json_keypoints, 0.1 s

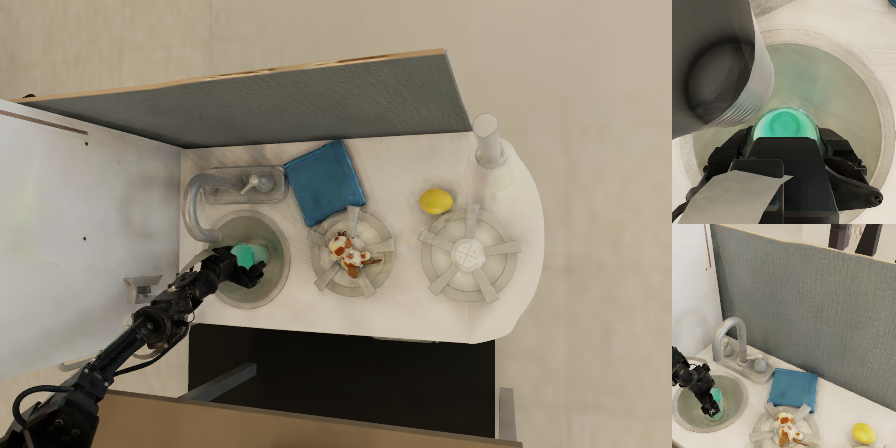R 302 157 -8, 29 -13 -95, -41 -91 0, 55. Camera 353 -246 732, 2 31 -95, 2 -95 -31
{"arm": {"points": [267.6, 172.4, 106.3, 317.3, 191.3, -7.5, 286.9, 123.1, -7.6]}}

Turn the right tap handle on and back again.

{"arm": {"points": [260.2, 165.5, 152.4, 308.6, 184.1, 38.8, 278.8, 121.4, 37.0]}}
